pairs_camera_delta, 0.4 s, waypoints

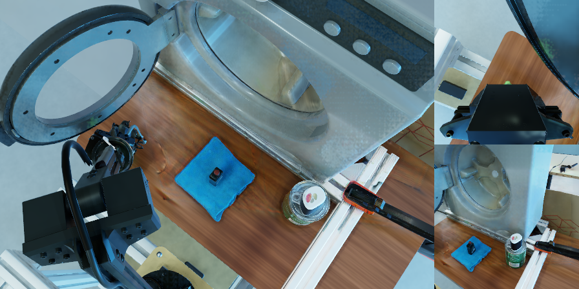R -172 14 764, -22 5 97, 19 -98 9, 31. Camera 770, 0 -27 -96

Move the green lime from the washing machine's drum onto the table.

position x=-2 y=+4 z=+10 rotation rx=-0.3 ry=+0.2 rz=-0.2 grip=-11
